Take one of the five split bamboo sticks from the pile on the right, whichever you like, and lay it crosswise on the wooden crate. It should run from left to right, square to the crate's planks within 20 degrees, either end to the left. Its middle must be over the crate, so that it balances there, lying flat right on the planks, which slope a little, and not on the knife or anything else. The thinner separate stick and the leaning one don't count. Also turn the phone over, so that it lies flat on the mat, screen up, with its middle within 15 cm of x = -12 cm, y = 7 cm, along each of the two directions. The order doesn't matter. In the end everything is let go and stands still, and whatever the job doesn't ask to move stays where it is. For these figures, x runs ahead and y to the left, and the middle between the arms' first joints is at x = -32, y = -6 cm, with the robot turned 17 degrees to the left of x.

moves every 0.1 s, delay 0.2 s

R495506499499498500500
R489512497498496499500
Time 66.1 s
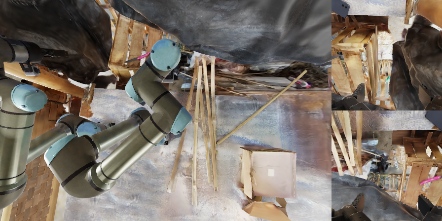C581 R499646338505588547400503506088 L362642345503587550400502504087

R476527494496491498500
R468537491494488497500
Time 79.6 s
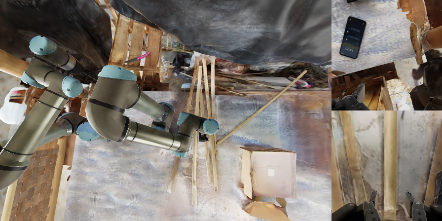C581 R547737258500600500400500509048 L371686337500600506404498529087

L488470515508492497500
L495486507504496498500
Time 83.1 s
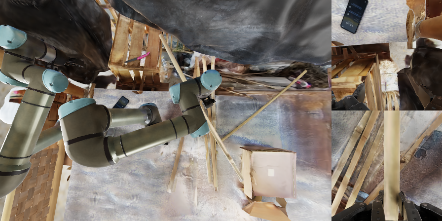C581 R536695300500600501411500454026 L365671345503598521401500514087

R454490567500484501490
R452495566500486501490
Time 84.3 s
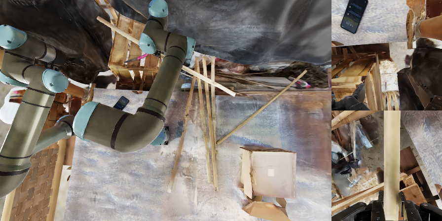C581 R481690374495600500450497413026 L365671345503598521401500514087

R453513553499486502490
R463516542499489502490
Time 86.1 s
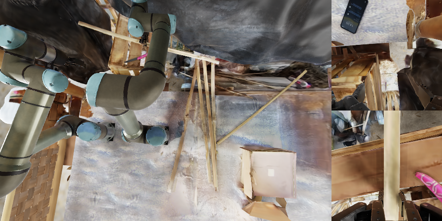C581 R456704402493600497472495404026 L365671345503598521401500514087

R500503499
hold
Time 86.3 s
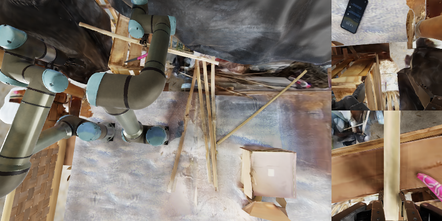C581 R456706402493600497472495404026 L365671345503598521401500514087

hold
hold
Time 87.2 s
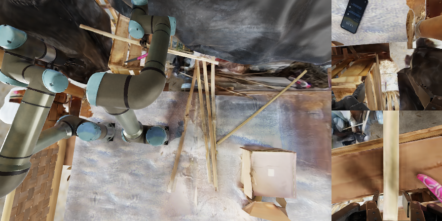C581 R456706402493600497473495404041 L365671345503598521401500514087

R503451487
R505443480
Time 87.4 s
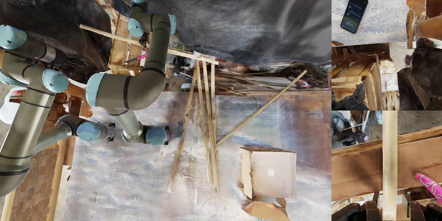C581 R456702401493600496473495404041 L365671345503598521401500514087

R507442474
R508447473
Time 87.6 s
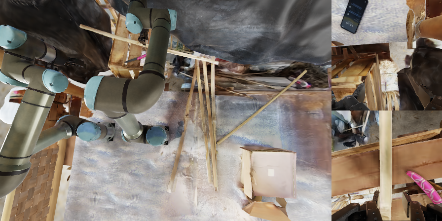C581 R457693399493600496473494404041 L365671345503598521401500514087

R506461478
R504471484
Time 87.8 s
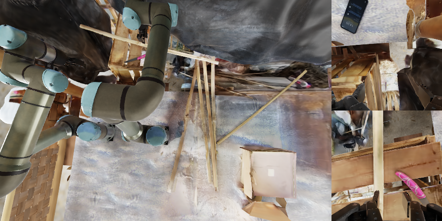C581 R458683394493600496473495404041 L365671345503598521401500514087

R502486493
R502493497
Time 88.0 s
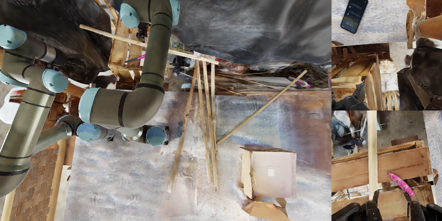C581 R459676390493600496473495404041 L365671345503598521401500514087

hold
hold
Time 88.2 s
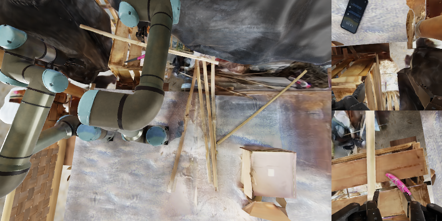C581 R459674389493600497473495404041 L365671345503598521401500514087

hold
hold
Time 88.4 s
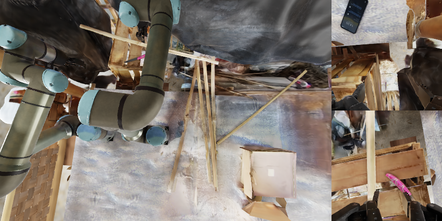C581 R460674389493600497473495404041 L365671345503598521401500514087

hold
hold
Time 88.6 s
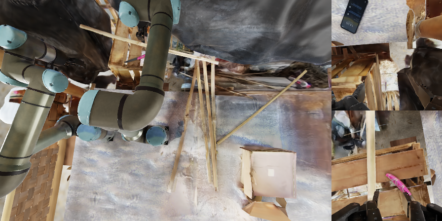C581 R460674389493600497473495404041 L365671345503598521401500514087

hold
hold
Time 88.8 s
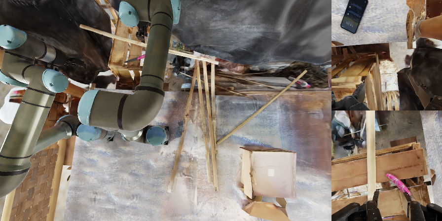C581 R460674389493600497473495404041 L365671345503598521401500514087

hold
hold
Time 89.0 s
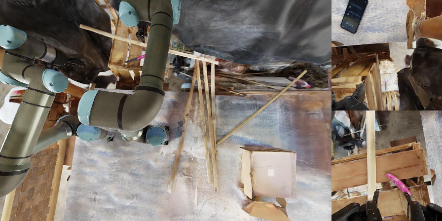C581 R460674389493600497473495404041 L365671345503598521401500514087

hold
hold
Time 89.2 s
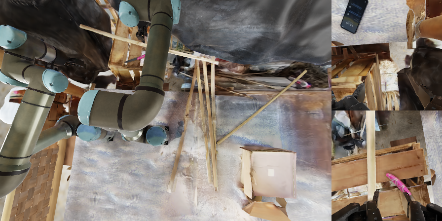C581 R460674389493600497473495404041 L365671345503598521401500514087

hold
hold
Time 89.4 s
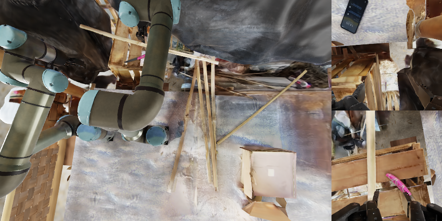C581 R460674389493600497473495404041 L365671345503598521401500514087

done
